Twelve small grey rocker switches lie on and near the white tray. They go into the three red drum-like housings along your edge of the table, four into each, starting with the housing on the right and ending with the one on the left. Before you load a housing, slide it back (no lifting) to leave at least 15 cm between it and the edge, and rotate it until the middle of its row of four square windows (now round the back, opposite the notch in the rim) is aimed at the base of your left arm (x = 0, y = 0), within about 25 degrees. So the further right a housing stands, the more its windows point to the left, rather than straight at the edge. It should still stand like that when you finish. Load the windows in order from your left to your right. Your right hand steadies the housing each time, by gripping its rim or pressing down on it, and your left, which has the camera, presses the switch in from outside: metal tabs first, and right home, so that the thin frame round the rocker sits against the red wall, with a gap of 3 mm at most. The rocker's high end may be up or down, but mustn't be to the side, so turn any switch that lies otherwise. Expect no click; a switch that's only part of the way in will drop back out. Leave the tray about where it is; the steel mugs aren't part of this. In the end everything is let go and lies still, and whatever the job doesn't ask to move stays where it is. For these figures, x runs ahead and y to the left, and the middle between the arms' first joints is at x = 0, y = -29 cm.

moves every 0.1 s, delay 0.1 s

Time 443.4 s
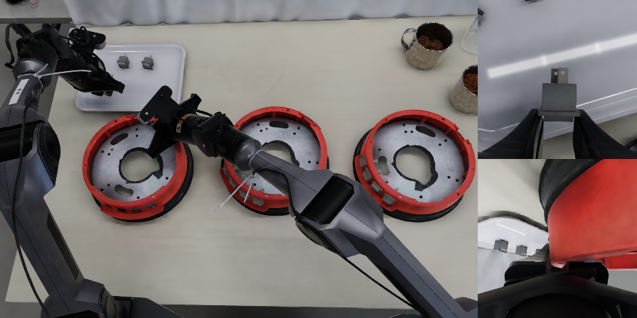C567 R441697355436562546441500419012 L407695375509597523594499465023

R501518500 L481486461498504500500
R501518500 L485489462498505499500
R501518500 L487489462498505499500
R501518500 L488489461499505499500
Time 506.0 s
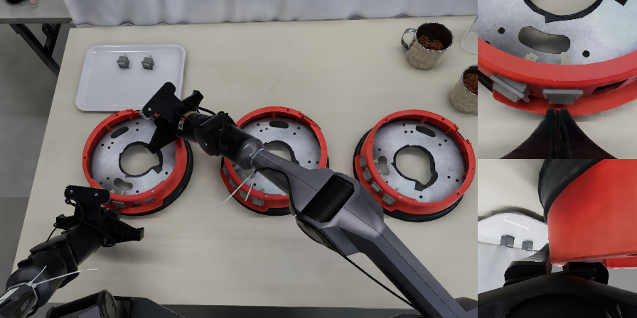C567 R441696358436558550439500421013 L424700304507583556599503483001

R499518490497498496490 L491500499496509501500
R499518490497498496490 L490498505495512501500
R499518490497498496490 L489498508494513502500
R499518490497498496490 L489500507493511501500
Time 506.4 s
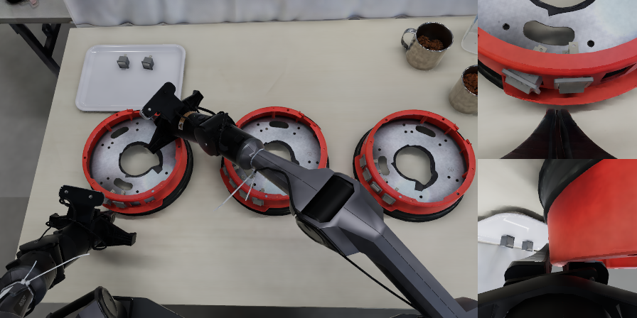C567 R441696358436558550439500421013 L421699304511585552596504472001

R499518490497498496490 L490500506494510501500
R499518490497498496490 L491501505495508501500
R499518490497498496490 L492500505496508501500
R499518490497498496490 L492501505496507501500
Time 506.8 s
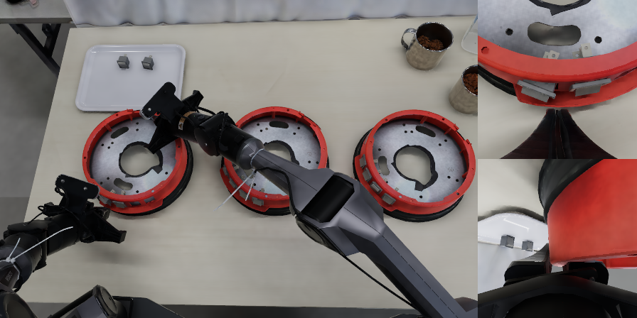C567 R441696358436558550439500421013 L418699305516588545593503463001

R499518490497498496490 L491501505496507501500
R499518490497498496490 L493501504496505500500
R499518490497498496490 L496501503497503500500
R499519490497498496490 L498501502
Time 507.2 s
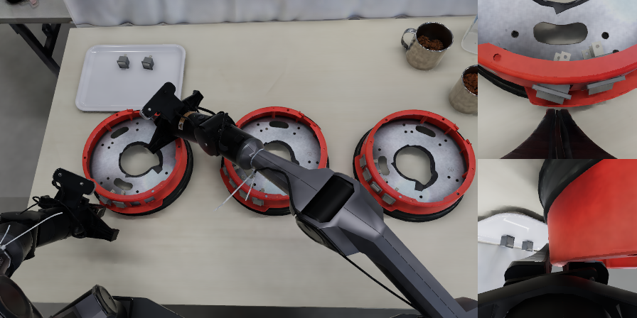C567 R441696358436558550439500421013 L416699306518589541590502457001

R499519490497498496490 L499501502
R499518490497498496490 L499501502
R499518490497498496490 L499501502
R499518490497498496490 L499501502
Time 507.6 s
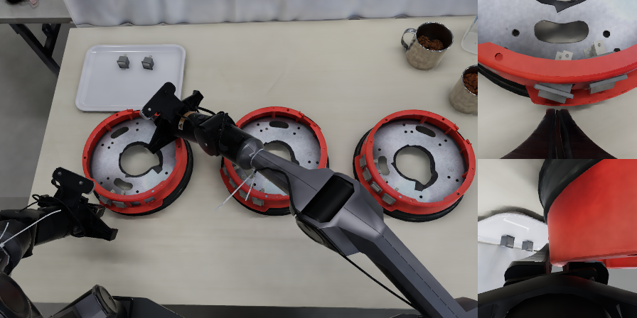C567 R441696358436558550439500421013 L416700306518590540590501457001

R499518490497498496490
R499518490497498496490
R499518490497498496490
R499518490497498496490
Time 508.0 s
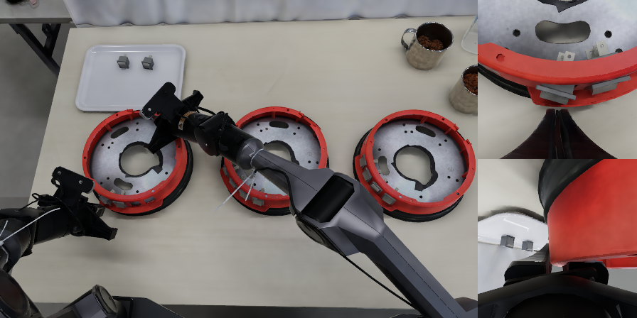C567 R441696358436558550439500421013 L416700307518590540590501456001

R499518490497498496490
R499518490497498496490
R499518490497498496490
R499518490497498496490 L499500500501502501500
R499518490497498496490 L499501499
R499518490497498496490
R499518490497498496490
R499518490497498496490 L500501500
R499518490497498496490 L501501502
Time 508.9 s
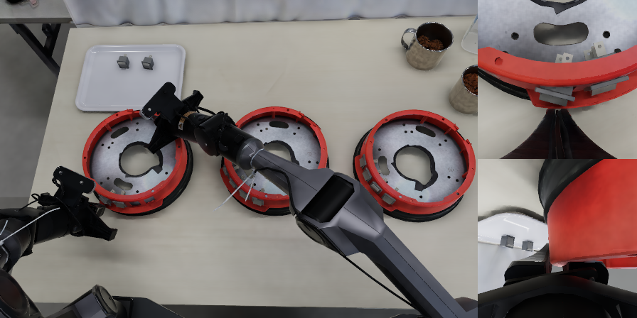C567 R441696358436558550439500421013 L416700307518590540589502454001

R499518490497498496490 L502501502
R499518490497498496490 L501500503
R499518490497498496490 L502500504
R499518490497498496490 L502500505
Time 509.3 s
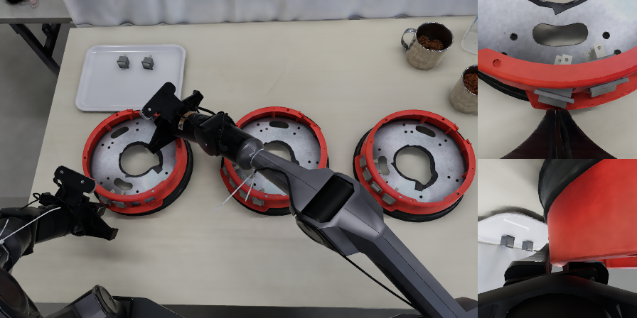C567 R441696358436558550439500421013 L416700307519590540589502454001

R499518490497498496490 L502500506
R499518490497498496490 L502499506
R499518490497498496490 L501499505
R499519490497498496490 L500499504
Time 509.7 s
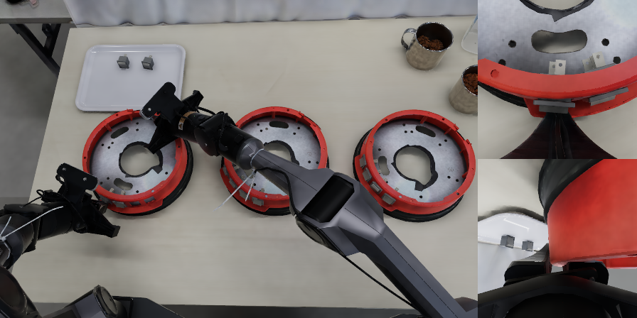C567 R441696358436558550439500421013 L417700309519590540589502454001

R499518490497498496490 L498500500
R499518490497498496490 L497499497
R499518490497498496490 L496499495
R499518490497498496490 L498499496
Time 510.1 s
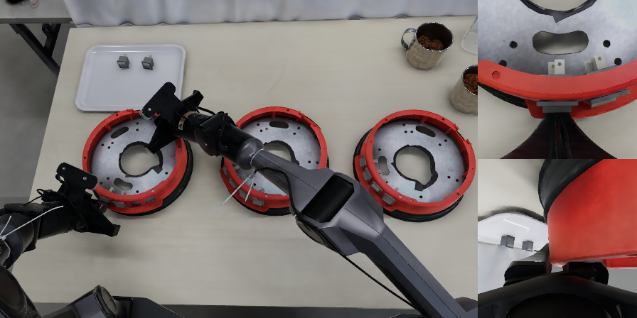C567 R441696358436558550439500421013 L416700309518590540590502455001

R499518490497498496490 L500499496
R499518490497498496490 L502499497
R499518490497498496490 L502499497
R499518490497498496490 L502499497
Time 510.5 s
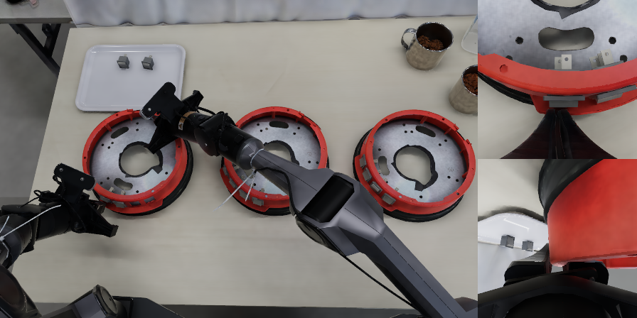C567 R441696358436558550439500421013 L416700308518590540590502456001

R499518490497498496490 L502499497
R499518490497498496490 L502499497
R499518490497498496490 L501500498
R499518490497498496490
R499518490497498496490
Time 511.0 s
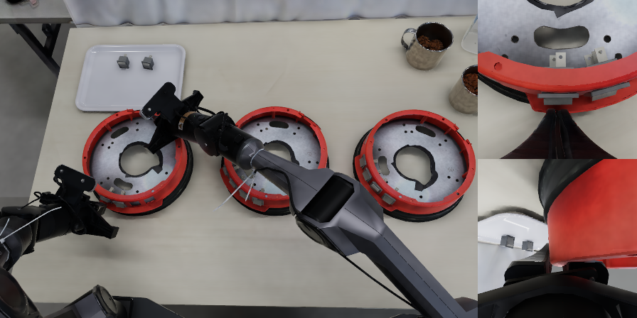C567 R441696358436558550439500421013 L416700308518590540589502455001

R499518490497498496490
R499518490497498496490
R499518490497498496490
R499518490497498496490 L498490500
R499518490497498496490 L495481500501501500500
R499518490497498496490 L487470512501500500518
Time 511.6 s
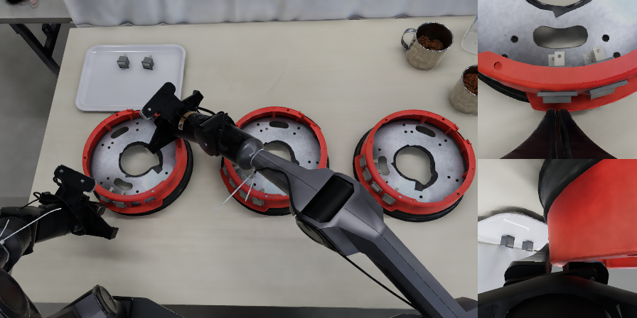C567 R441696358436558550439500421013 L416698307519590540589502454001

R499519490497498496490 L481465525501499500518
R499518490497498496490 L479467534501497500533
R499518490497498496490 L481473536501497500525
R499518490497498496490 L484479537500497499512
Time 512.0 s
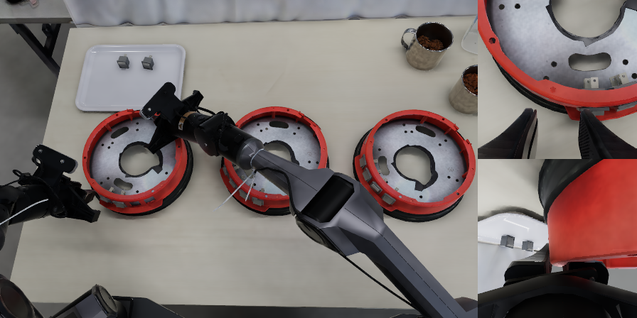C567 R441696358436558550439500421013 L409687316517589543589505455042

R499518490497498496490 L491487527
R499518490497498496490 L493490529
R499518490497498496490 L493490534498498498500
R499518490497498496490 L491488541498498498500
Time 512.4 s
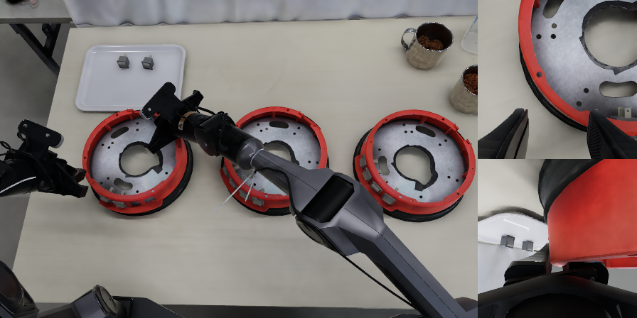C567 R441696358436558550439500421013 L405682326517589543590504456043

R499518490497498496490 L494491531
R499518490497498496490 L495494532499498498500
R499518490497498496490 L496495536498497498500
R499519490497498496490 L496494544498497498500
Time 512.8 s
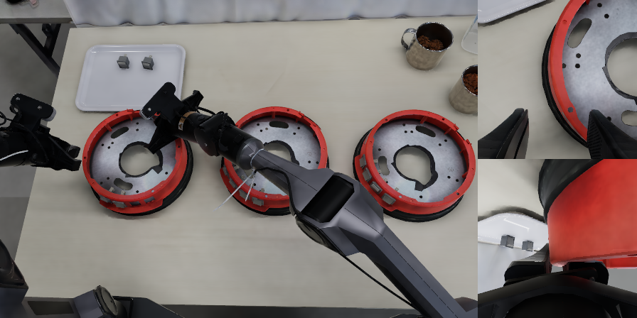C567 R441696358436558550439500421013 L402679337517589542591502458043

R499518490497498496490 L497495534498497499500
R499518490497498496490 L499498534498497499500
R499518490497498496490 L500500538497497498500
R499518490497498496490 L500500544497496498500
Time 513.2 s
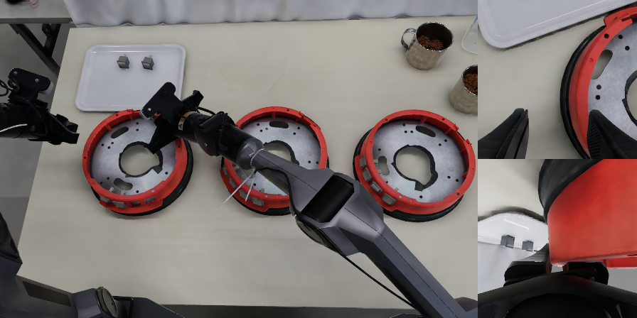C567 R441696358436558550439500421013 L400678348517590541592501460043

R499518490497498496490 L501500534498497499500
R499518490497498496490 L503503534497496499500
R499519490497498496490 L505505538497496499500
R499518490497498496490 L506506545497495499500
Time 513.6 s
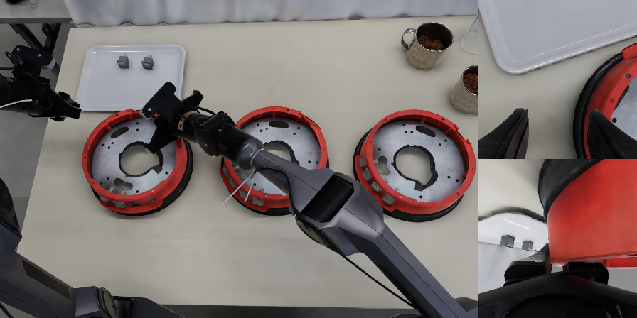C567 R441696358436558550439500421013 L400678360516591538593498463043

R499518490497498496490 L506505534498496499500
R499518490497498496490 L507507534498495500500
R499518490497498496490 L509509537498494500500
R499518490497498496490 L511511543497493500500
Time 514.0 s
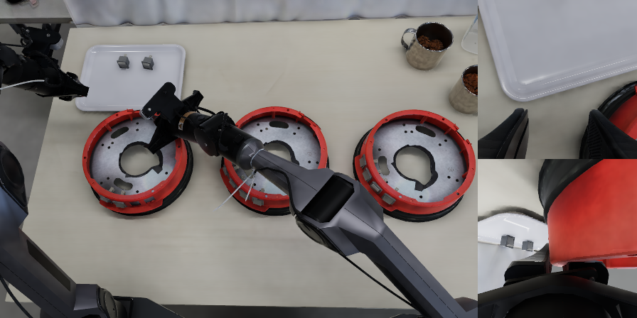C567 R441696358436558550439500421013 L401681371515592536595497468043

R499518490497498496490 L510510533498495500500
R499518490497498496490 L512512531498494500500
R499518490497498496490 L514514534499493500500
R499518490497498496490 L517516540499492500500
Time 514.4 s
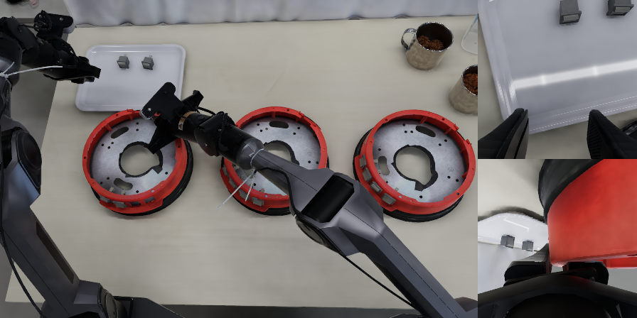C567 R441696358436558550439500421013 L403685382512593534596497474043

R499518490497498496490 L515513530499494500500
R499518490497498496490 L516516526499493500500
R499518490497498496490 L516518524500493500500
R499518490497498496490 L516518525500493501500
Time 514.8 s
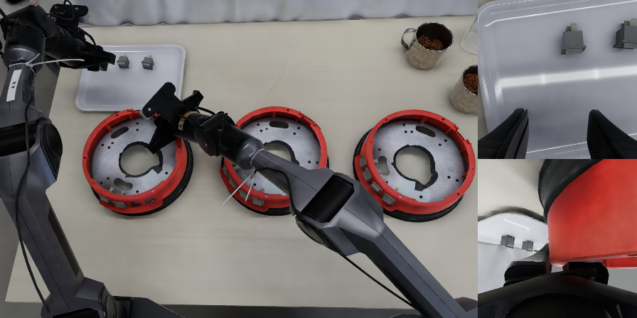C567 R441696358436558550439500421013 L407690391509594533598498481043

R499518490497498496490 L516517522500494501500
R499518490497498496490 L514514519500495500500
R499519490497498496490 L510512513501496500500
R499518490497498496490 L507511509
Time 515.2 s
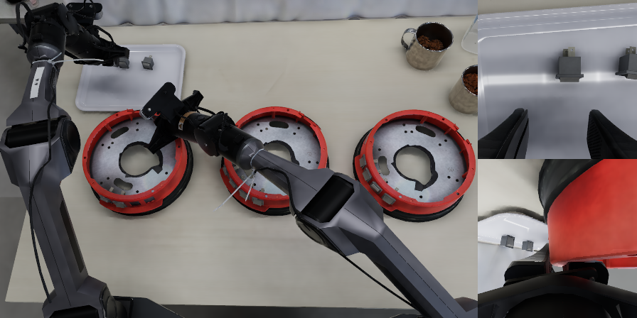C567 R441696358436558550439500421013 L410696396506595532599498486043

R499518490497498496490 L506510507
R499518490497498496490 L506510508
R499518490497498496490 L506511508
R499518490497498496490 L506511508
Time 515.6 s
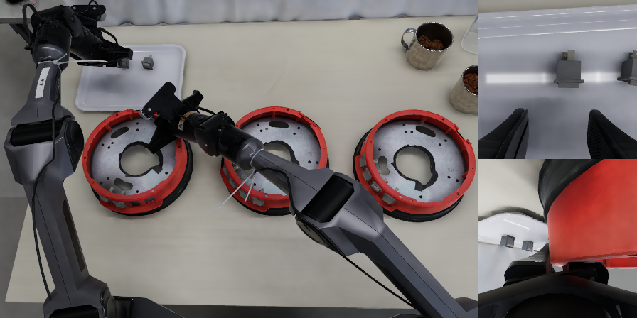C567 R441696358436558550439500421013 L411698397506595532599498487043

R499518490497498496490 L506511507502498500500
R499518490497498496490 L506508507
R499518490497498496490 L505504507
R499518490497498496490 L505502506
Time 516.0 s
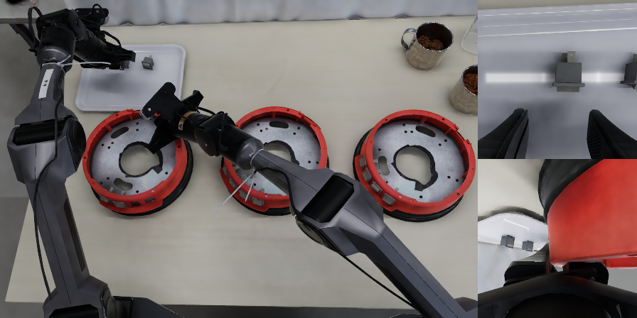C567 R441696358436558550439500421013 L411701397505595532599498488043

R499518490497498496490 L505502506
R499518490497498496490 L505502506
R499518490497498496490 L504502506
R499518490497498496490 L504501505
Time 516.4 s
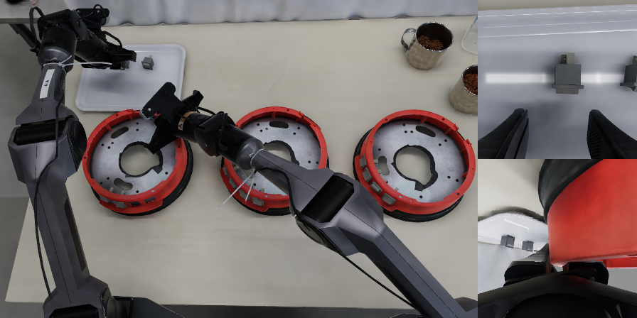C567 R441696358436558550439500421013 L412701398505594532599499489043

R499518490497498496490 L502500503
R499518490497498496490 L501498502
R499518490497498496490 L500498502
R499518490497498496490
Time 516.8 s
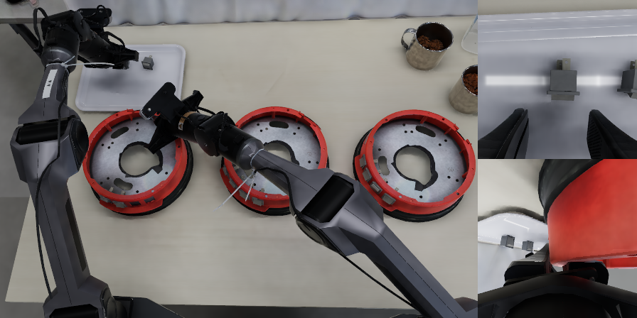C567 R441696358436558550439500421013 L412702399505594533599499489043

R499518490497498496490
R499518490497498496490
R499518490497498496490
R499518490497498496490
R499518490497498496490 L502506501499501500500
R499518490497498496490 L504510503
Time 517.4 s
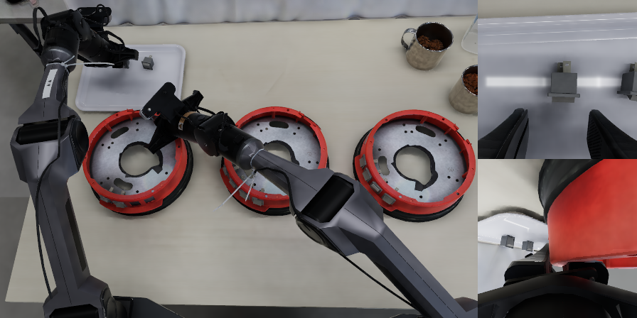C567 R441696358436558550439500421013 L412701399505594534599499489043

R499518490497498496490 L505510502
R499518490497497496490 L503511501
R499518490497498496490 L502511500
R499518490498497496490 L500510501
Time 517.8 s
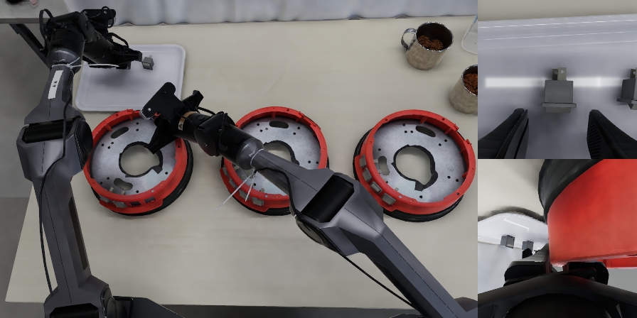C567 R441696358436558550439500421013 L414705400505594533599499488043

R500518490497498496490 L500509501
R499518490497498496490 L500507502
R500519490497498496490 L500506502500501500494
R500518490497498496490 L500506502501501500494
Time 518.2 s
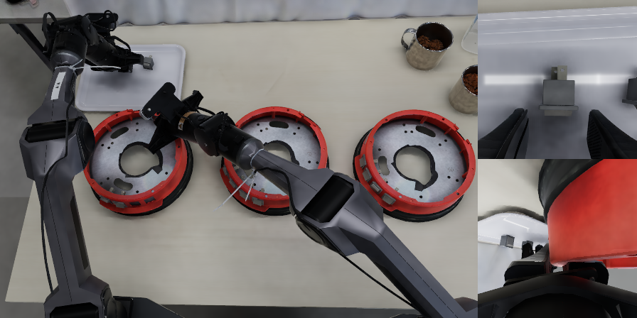C567 R441696358436558550439500421013 L414708400505594532599499488040

R500518490497498496490 L500506501
R500518490497498496490 L500504501
R500519490497498496490 L500503500
R500518490497498496490 L500502499
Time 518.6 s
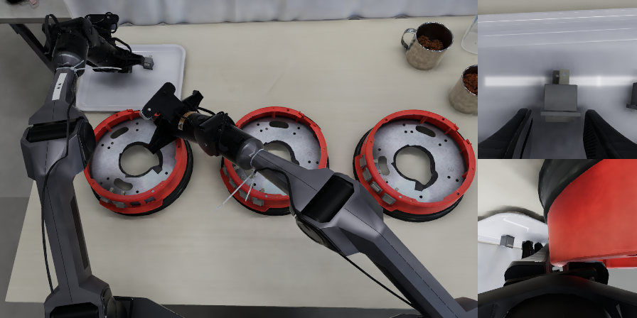C567 R441696358436558550439500421013 L413709401505594533599499488038

R500518490497498496490 L500502499
R500519490497498496490 L500502499
R500518490497498496490
R500518490497498496490
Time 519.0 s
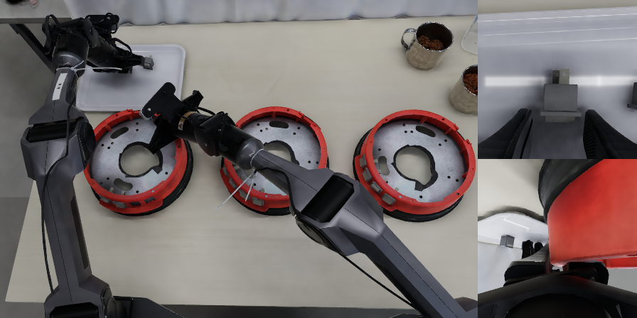C567 R441696358436558550439500421013 L413709400505594533599499488038

R500519490497498496490
R500518490497498496490
R500518490497498496490
R500518490497498496490
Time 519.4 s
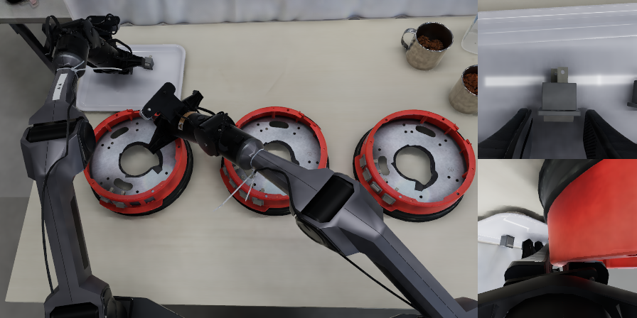C567 R441696358436558550439500421013 L414710400505594533599499487038

R500519490497498496490
R500519490497498496490
R500518490497498496490 L499499500500499500494
R500518490497498496490 L499499500500499500494
R500518490497498496490 L500499500500499500488
R500518490497498496490 L500499500500500500488
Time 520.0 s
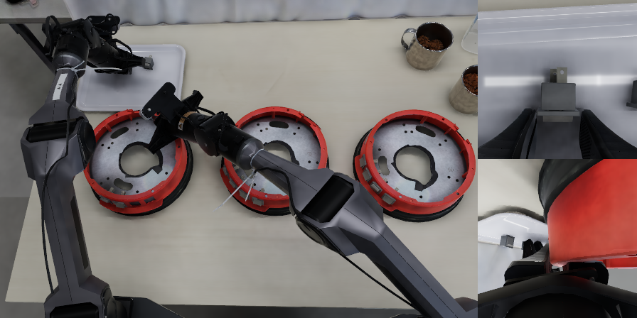C567 R441696358436558550439500421013 L414710400506594533599499487027

R500518490497498496490 L500499500500500500488
R500518490497498496490 L499499500500500500488
R500519490497498496490 L500499500500500500494
R500519490497498496490 L500499500500500500494
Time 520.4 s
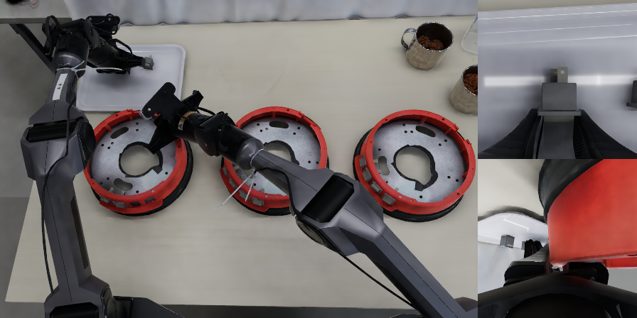C567 R441696358436558550439500421013 L414710400506594533599499487024

R500518490497498496490 L500495500500500500494
R500518490497498496490 L500490500500500500504
R500519490497498496490 L503477500
R500519490497498496490 L505465499500499500500
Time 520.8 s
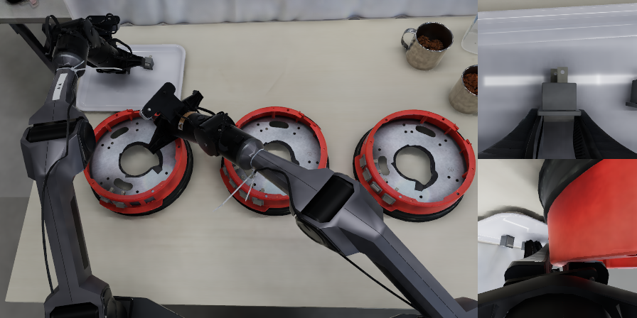C567 R441696358436558550439500421013 L414708400506594532599498487024

R500518490497498496490 L515451494502496500500
R500518490497498496490 L525441490503495500500
R500519490497498496490 L535439484504494500500
R500518490497498496490 L540442480504494500500
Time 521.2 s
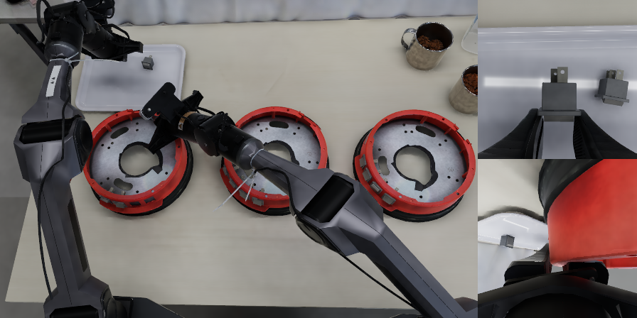C567 R441696358436558550439500421013 L419690399504593536600499492024

R500518490497498496490 L539448473504493500500
R500518490497498496490 L537451471505493499500
R500519490497498496490 L534452467506493499500
R500518490497498496490 L532452465507493498500
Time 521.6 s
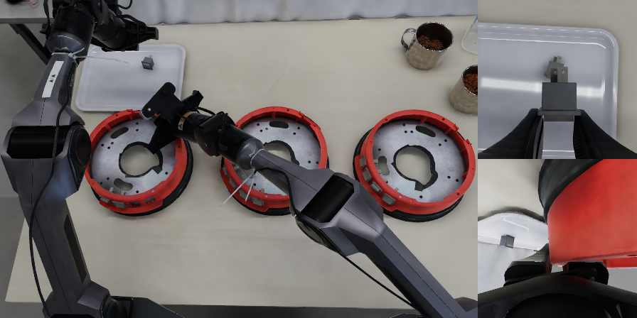C567 R441696358436558550439500421013 L432673389502591540600498500024

R500518490497498496490 L530454460508493497500
R500518490497498496490 L529457457508493497500
R500519490497498496490 L523466459507494497500
R500518490497498496490 L519474462506495497500
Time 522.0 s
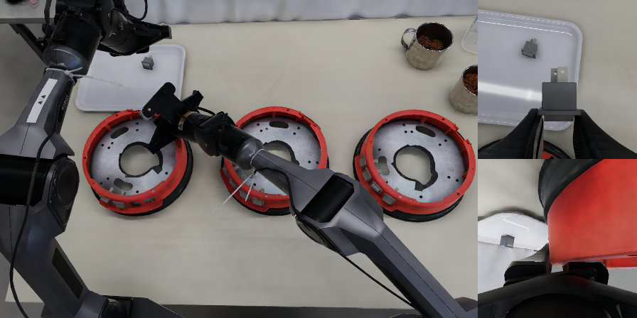C567 R441696358436558550439500421013 L442658375501588548600495507024

R500518490497498496490 L515479464505495497500
R500518490497498496490 L510487477503497498500
R500518490497498496490 L509490475503497498500
R500519490497498496490 L508493469503497498500
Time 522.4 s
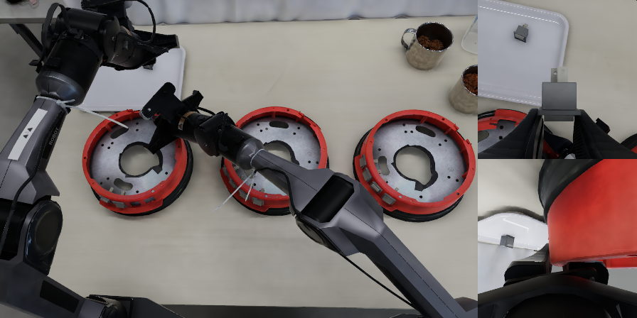C567 R441696358436558550439500421013 L446652365502586551599491511024

R500519490497498496490 L510492461504497497500
R500518490497498496490 L507493473503498498500
R500518490497498496490 L505497474503498498500
R500519490497498496490 L504503469502498498500
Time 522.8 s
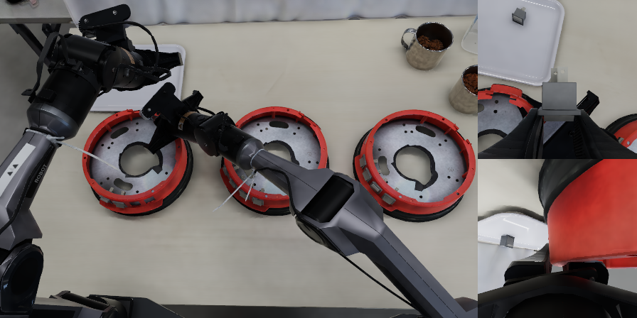C567 R441696358436558550439500421013 L449650354503585553598488514024

R500519490497498496490 L504506461501497498500
R500518490497498496490 L503504473
R500518490497498496490 L501508474
R500519490497498496490 L499513472500499500500
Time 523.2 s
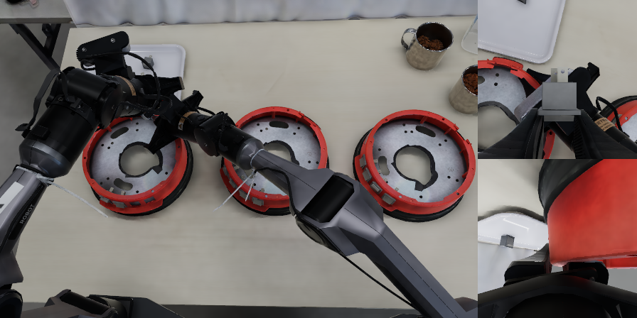C567 R441696358436558550439500421013 L450652343503584554598486517024

R500518490497498496490 L498518465499498499500
R500518490497498496490 L499513476
R500519490497498496490 L497515478499499500500
R500518490497498496490 L496520476498499501500
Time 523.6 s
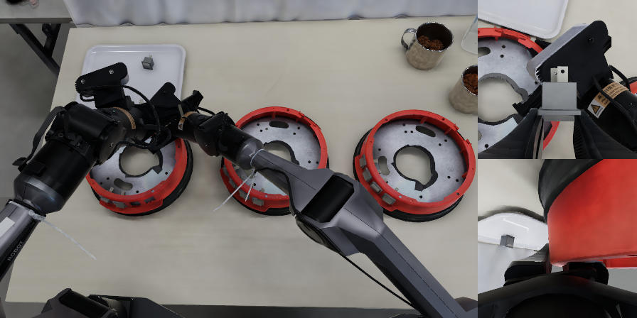C567 R441696358436558550439500421013 L449657333503585552597485520024

R500518490497498496490 L494525470496499502500
R500519490497498496490 L496519479497500502500
R500519490497498496490 L494520480497500502500
R500518490497498496490 L493523479496500503500
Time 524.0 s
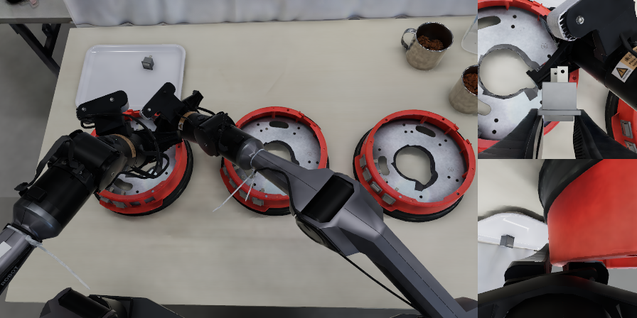C567 R441696358436558550439500421013 L447664324501588548597487521024

R500518490497498496490 L491529474495500503500
R500519490497498496490 L493521482496500503500
R500519490497498496490 L492521482496500503500
R500518490497498496490 L491524479496500503500
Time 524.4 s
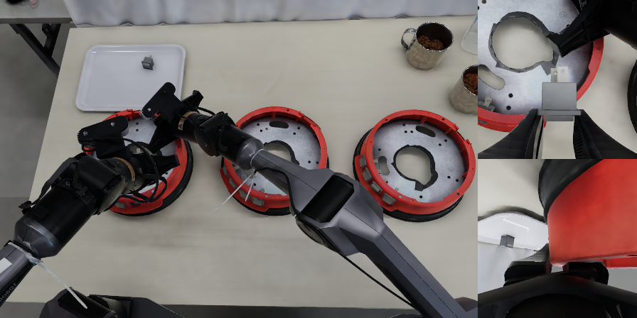C567 R441696358436558550439500421013 L444672316498591542597491523024

R500518490497498496490 L489529474495500504500
R500518490497498496490 L492522481496500504500
R500518490497498496490 L491521482496501504500
R500519490497498496490 L489523480496501504500
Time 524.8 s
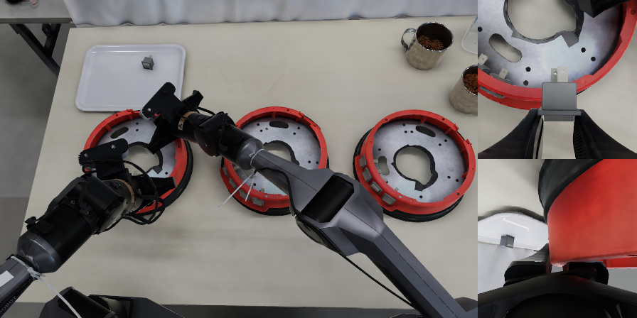C567 R441696358436558550439500421013 L441680308495593537597496524024

R500518490497498496490 L486529475495500504500
R500518490497498496490 L490521482496500503500
R500518490497498496490 L491521485497500503500
R500519490497498496490 L492521487498501503500
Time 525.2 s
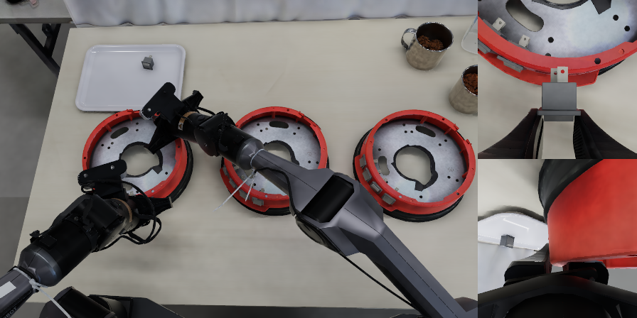C567 R441696358436558550439500421013 L437688301492595531597500525024

R500518490497498496490 L492523487498501503500
R500518490497498496490 L493520489498501503500
R500519490497498496490 L495514493
R500518490497498496490 L497513498
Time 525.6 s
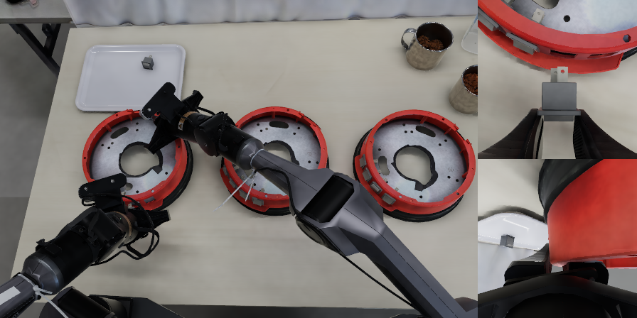C567 R441696358436558550439500421013 L435694297490595530597502525024

R500518490497498496490 L498513501
R500518490497498496490 L499513503
R500518490497498496490 L498513503
R500518490497498496490 L497512503
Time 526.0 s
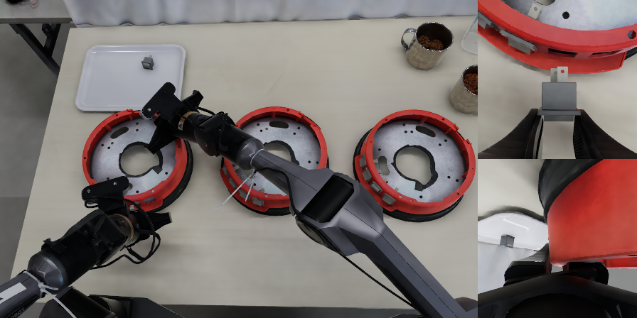C567 R441696358436558550439500421013 L435697297491595530597502524024

R500519490497498496490 L497510502
R500518490497498496490 L497507503
R500518490497498496490 L497505504
R500518490497498496490 L497504503
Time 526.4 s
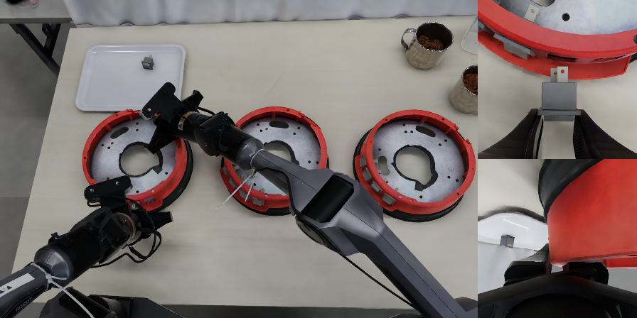C567 R441696358436558550439500421013 L435699298490595530597502525024

R500518490497498496490 L498503502
R500518490497498496490 L499502502
R500518490497498496490 L499502502
R500518490497498496490 L499502502
R500519490497498496490 L499501502
